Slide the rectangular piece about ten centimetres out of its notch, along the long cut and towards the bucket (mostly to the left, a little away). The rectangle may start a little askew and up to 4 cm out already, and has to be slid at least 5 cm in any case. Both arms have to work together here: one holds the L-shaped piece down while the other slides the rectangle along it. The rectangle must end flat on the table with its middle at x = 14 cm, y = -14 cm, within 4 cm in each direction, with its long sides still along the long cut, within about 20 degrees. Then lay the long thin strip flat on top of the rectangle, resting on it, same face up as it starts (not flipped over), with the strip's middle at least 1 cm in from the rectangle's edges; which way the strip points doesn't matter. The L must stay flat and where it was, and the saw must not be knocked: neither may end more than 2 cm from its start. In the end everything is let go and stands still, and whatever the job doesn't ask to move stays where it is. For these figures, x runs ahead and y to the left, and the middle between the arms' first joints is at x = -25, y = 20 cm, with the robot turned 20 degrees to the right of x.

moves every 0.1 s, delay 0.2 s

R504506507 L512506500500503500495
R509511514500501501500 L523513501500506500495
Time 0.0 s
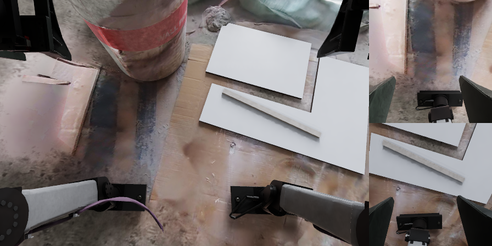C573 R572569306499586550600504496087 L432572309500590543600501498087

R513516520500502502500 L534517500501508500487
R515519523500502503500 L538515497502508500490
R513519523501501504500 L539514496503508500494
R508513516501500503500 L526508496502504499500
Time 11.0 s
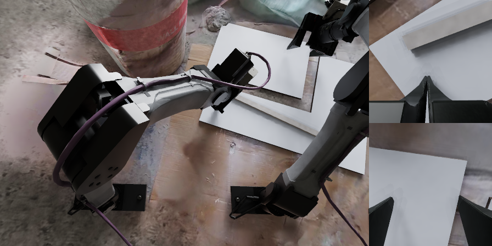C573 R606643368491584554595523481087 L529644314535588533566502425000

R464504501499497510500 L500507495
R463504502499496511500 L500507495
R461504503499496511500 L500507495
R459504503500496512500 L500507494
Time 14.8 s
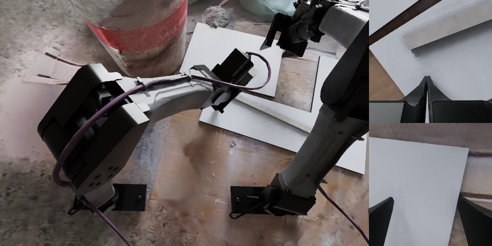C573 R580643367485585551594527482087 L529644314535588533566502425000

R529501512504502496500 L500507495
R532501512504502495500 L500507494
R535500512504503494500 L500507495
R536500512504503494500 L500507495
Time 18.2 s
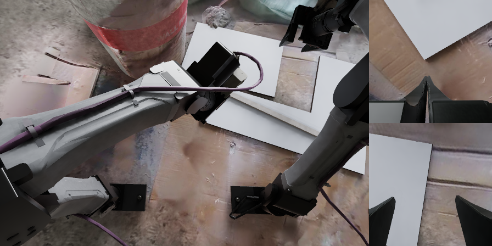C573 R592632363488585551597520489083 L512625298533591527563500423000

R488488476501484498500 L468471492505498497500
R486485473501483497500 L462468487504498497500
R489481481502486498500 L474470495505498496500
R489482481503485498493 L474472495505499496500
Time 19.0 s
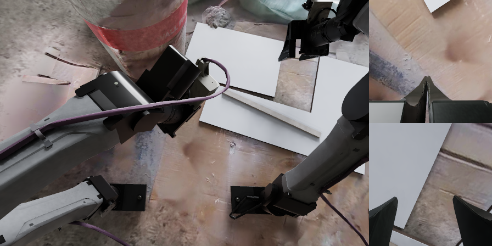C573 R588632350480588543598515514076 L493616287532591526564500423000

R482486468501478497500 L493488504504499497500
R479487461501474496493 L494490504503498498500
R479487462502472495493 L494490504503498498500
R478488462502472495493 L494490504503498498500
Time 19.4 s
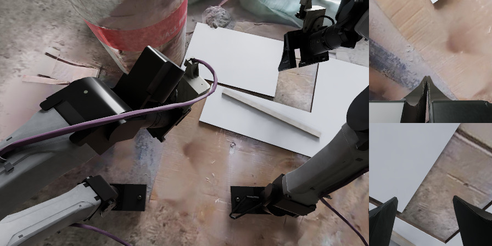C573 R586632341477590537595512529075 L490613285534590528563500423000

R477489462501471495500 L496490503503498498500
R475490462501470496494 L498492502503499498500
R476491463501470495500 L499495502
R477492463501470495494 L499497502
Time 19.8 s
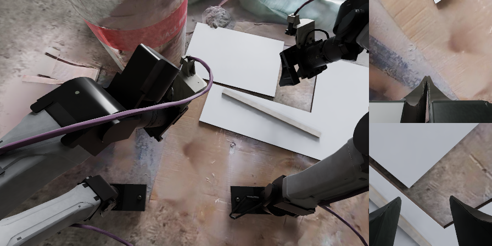C573 R581631328474592528586509551066 L488612286534589529564500423000

R478493462500471495500 L500498502
R481496464500471494495
R484499468500472494500
R487500477500478495500
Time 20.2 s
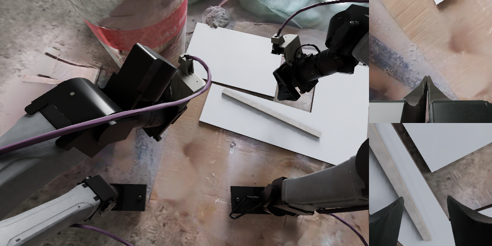C573 R576630316472594519569506572059 L488611286535589530565501424000

R490504483501484496500
R492506486501489498500
R492507487500492499500
R493505491501494499500
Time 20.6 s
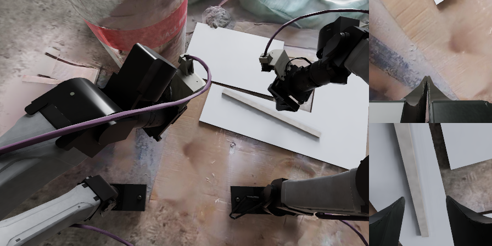C573 R573632309473595512555505583056 L488611286535589530565501424000

R492504492502494499500
R492503492502495499500
R492502493502495499500
R493502493501495499500
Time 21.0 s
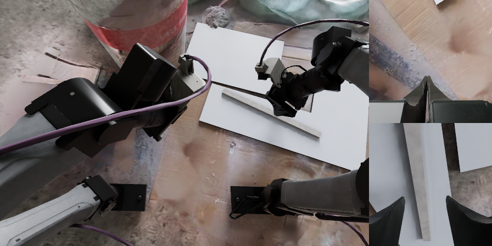C573 R573636306473596511552505585056 L488611286535589530565501424000

R493501494501496500500
R494499495501496500500
R494497496502497500500
R494497497502497500500
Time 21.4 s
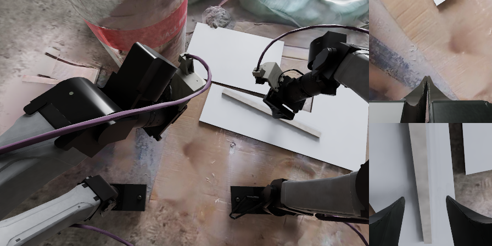C573 R572637305473596510550505586056 L488610286535588531565501424000

R494496497501497500500
R494496497501497500500
R495496497
R497498497
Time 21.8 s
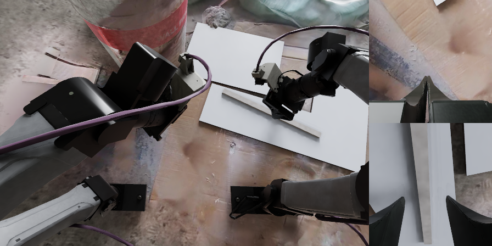C573 R572637305474596510550504587056 L488610286535588531565501424000

R498500498
R498501499
R499500499
hold
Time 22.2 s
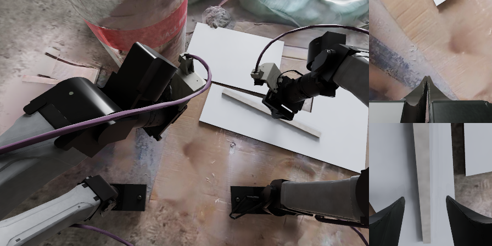C573 R571637305474596511548503588056 L488610286535588531565501424000

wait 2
R501510498
R502520497500501500500
R502526497
R503527498
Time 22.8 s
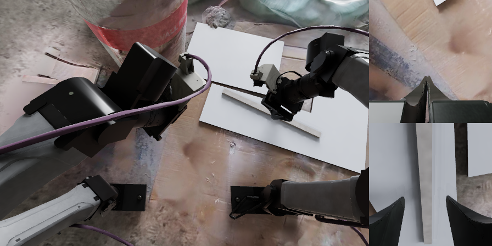C573 R571638304474596511548503588056 L488610286535588531565501424000

R502524498
R502521497497502501500
R502515498
R502514498
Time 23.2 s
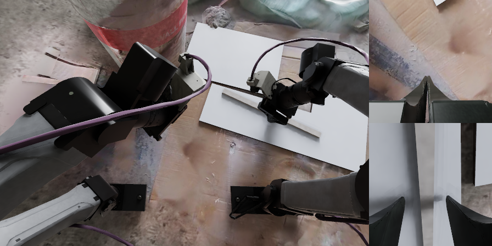C573 R571644304474596512548502588056 L488610286535588531565501424000

R502514498498501501460
R503514498498501501460
R503511499499501501461
R502511498498501501482
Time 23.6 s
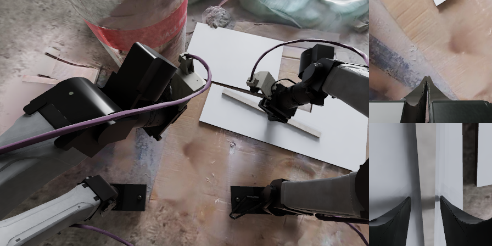C573 R571644304474596512548502588029 L488610286535588531565501424000

R501511498498501501484
R502511498498501501484
R502511498498501501484
R502500498
R502488498
R502471500
R504455507
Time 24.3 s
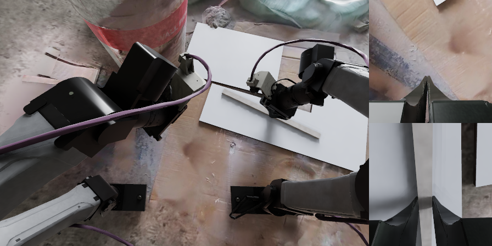C573 R570644303474596511548503588018 L488610286535588531565501424000

R507460518507501498490
R507474519508501498490
R505489512505501499490
R505493509503501500490
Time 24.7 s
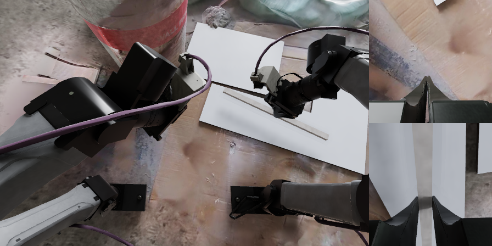C573 R570635301473596508548506588018 L488610286535588531565501424000

R505493509503501500490
R505493509503501500490
R504494508503501500490
R503496505
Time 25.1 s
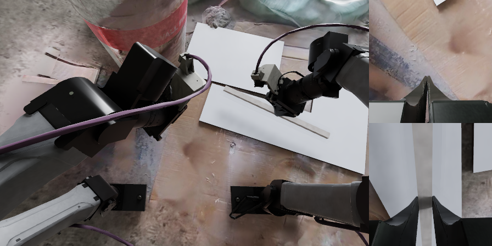C573 R570634302473596509548505588018 L488610286535588531565501424000

R501498503
R500499502
hold
hold
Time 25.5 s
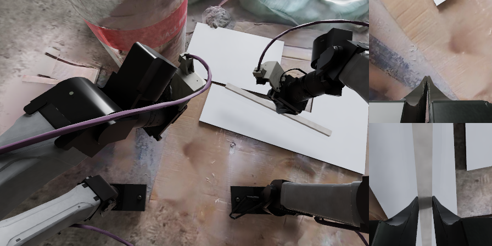C573 R571633304474596511548503588018 L488610286535588531565501424000

hold
R494500513
R488500524
R481502533
R475506535497501500490
R475507537497502500490
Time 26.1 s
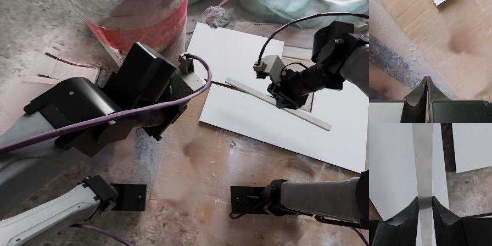C573 R570631309473596513548501588018 L488610286535588531565501424000

R483506526498502500490
R484506526498503499490
R482506529498502499490
R477506536497501499490
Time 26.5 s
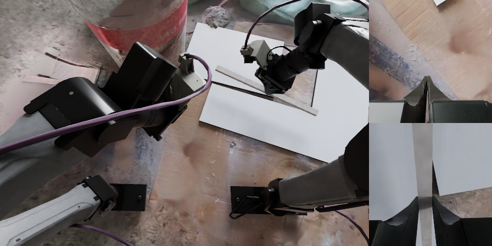C573 R564632320472595512547502588018 L488610286535588531565501424000

R482508524497502499490
R483508523497502498490
R482508526496502498490
R478508534497501498490
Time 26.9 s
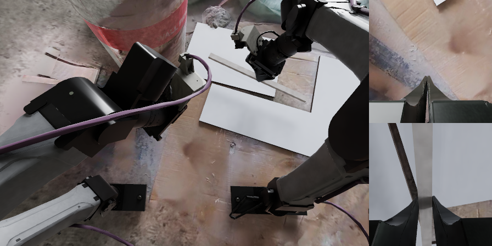C573 R558631331471595514547502588018 L488610286535588531565501424000

R483509524497502498490
R485517521496502497490
R484524522496502497490
R486526520496501497490
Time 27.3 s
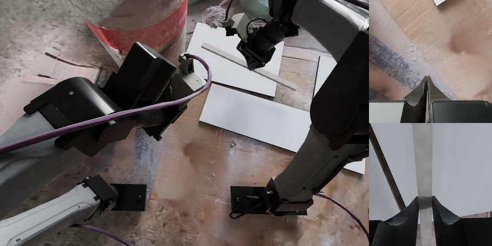C573 R552631342471595514548502588018 L488610286535588531565501424000

R489528509496501497490
R495527503498501497490
R497525501499501497490
R497528495496501497490
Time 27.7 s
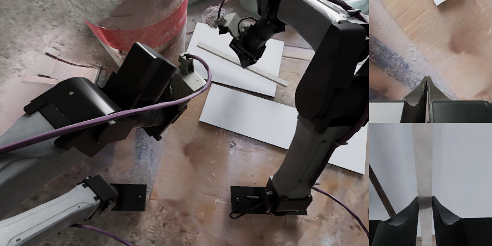C573 R549637348471595512548503588018 L488610286535588531565501424000

R497529488494501497490
R497526488493501497490
R497522488494501497540
R497519490494500497540
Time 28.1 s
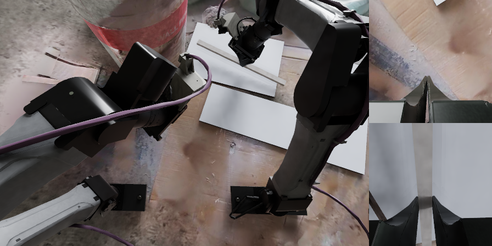C573 R549639350471594516548500587018 L488610286535588531565501424000

R497518490495500497532
R497518490495500497500
R498517490495500498500
R499513493496500498500
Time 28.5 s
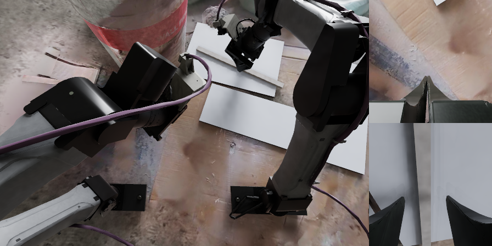C573 R548640350472595515549501587057 L488610286535588531565501424000

R501507496
R501502498
R500490500
R500478501
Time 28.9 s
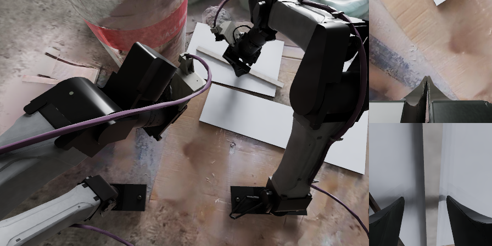C573 R548644347474596511549504587058 L488610286535588531565501424000

R500461499
R500445502504500501500
R500438502507500501500
R500434503509500501500
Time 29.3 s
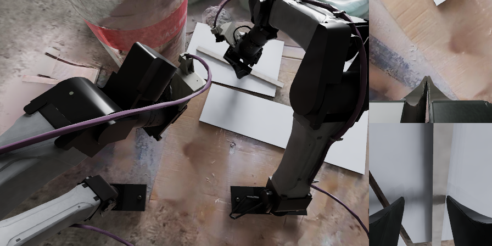C573 R549642344474597505549509587058 L488610286535588531565501424000

R500445507510500501500
R499460509509500501500
R499472507507500501500
R500476505506500501500
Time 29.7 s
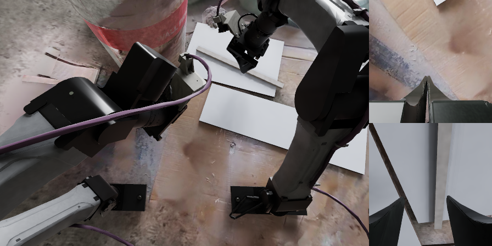C573 R549630343474596506549508587058 L488610286535588531565501424000

R500476506506500501500
R499476506506500501500
R499478506506500501500
R499484504505500501500
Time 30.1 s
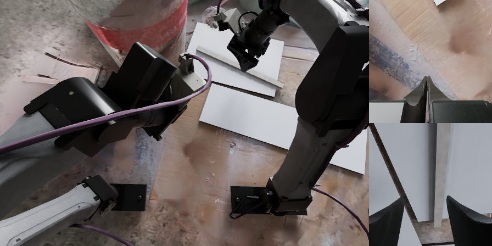C573 R549629343474596507549507587058 L488610286535588531565501424000

R500492502
hold
R500503500
R500503500
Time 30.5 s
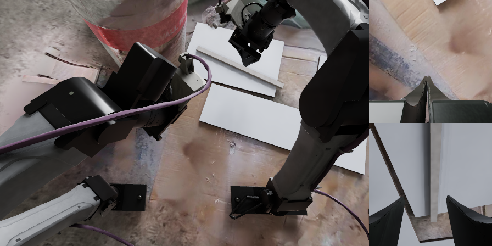C573 R548623344474596512549502587058 L488610286535588531565501424000

R500503500
R500503500
R500503500
R500503500
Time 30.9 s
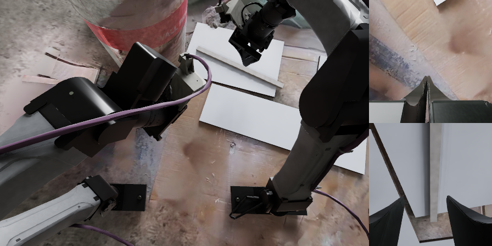C573 R548623344474596512549502587058 L488610286535588531565501424000

R500503499
R500503499
R500503499
R500503499
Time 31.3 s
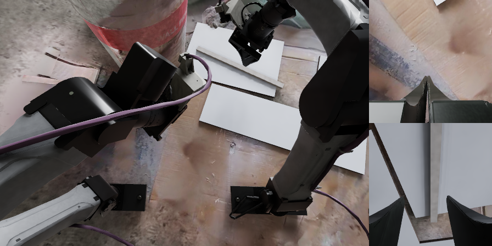C573 R548623344473596512549503587058 L488610286535588531565501424000

R500502499
R500502499
R500502500
R500502500
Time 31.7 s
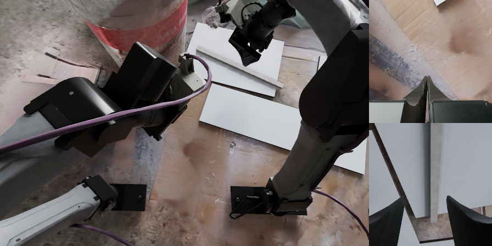C573 R548623344473596512549503587058 L488610286535588531565501424000

R501502500
R501502500
R500502500
R500502500
R500502500
done
